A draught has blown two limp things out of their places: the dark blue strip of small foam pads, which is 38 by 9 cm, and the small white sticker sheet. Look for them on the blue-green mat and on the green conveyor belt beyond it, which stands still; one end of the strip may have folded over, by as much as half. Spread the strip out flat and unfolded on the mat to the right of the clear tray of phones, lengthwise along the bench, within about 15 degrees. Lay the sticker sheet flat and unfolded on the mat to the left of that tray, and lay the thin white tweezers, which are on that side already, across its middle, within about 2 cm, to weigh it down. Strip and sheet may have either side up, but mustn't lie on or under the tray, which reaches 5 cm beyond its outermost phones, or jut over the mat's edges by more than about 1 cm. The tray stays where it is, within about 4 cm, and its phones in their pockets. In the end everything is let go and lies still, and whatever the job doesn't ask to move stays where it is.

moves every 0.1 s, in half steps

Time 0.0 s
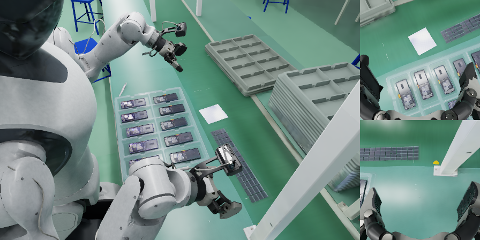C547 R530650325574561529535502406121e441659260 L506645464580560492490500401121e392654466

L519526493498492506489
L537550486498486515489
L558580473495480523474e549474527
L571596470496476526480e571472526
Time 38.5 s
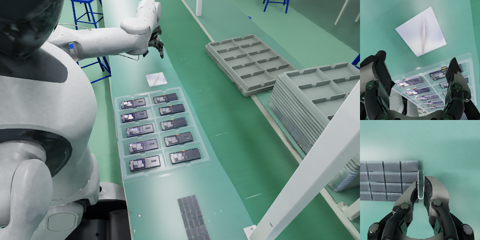C547 R527710259545589512528499404008e436613231 L465683535501600500598499480083e456611458

hold
hold
R502500501500500500527
R502498501500500500527
R500498500500500500521
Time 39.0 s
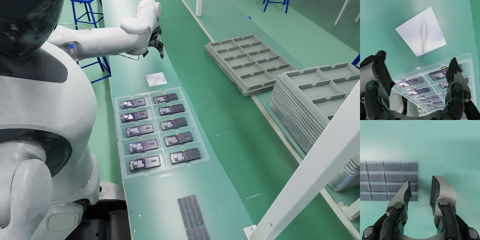C547 R527710259544589512528499404032e436613231 L465683535501600500598499480083e456611458

R501498498500500500505
hold
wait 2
R500480500
R500462500
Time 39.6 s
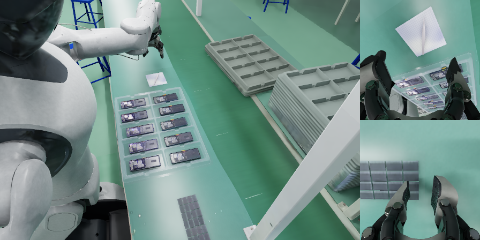C547 R527708260544589513528500404034e436609231 L465683535501600500598499480083e456611458

R498434496498500499511
R492416495498500499511
R481404488496498500539
R473400487496498500534
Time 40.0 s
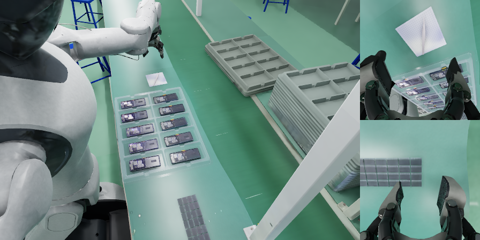C547 R525691260545588514527501404064e436591232 L465683535501600500598499480083e456611458

R478424486496500500528e493392526
R486452489496500500512e495430523
R490482494496498502505
R495496497
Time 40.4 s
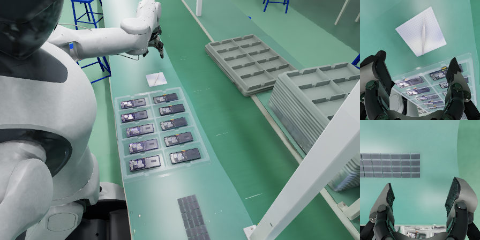C547 R523682259545589512528499404083e435577235 L465683535501600500598499480083e456611458

hold
hold
hold
hold
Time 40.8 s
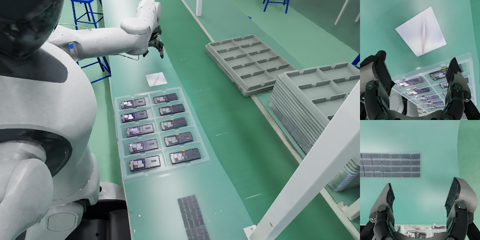C547 R522682259545589512528499404083e435577235 L465683535501600500598499480083e456611458

hold
hold
hold
hold
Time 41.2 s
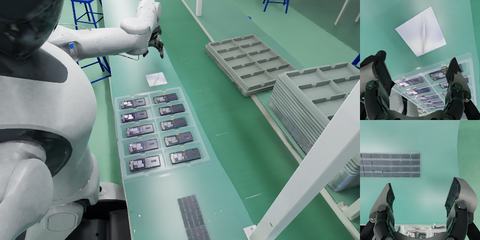C547 R522682258545589512528499404083e435577235 L465683535501600500598499480083e456611458

hold
hold
hold
hold
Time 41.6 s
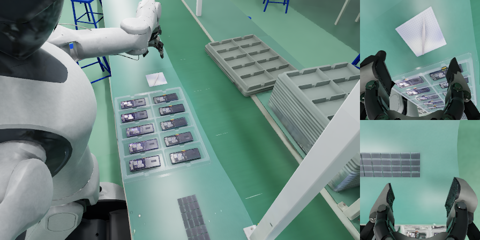C547 R522682258545589512528499404083e435577235 L465683535501600500598499480083e456611458

done
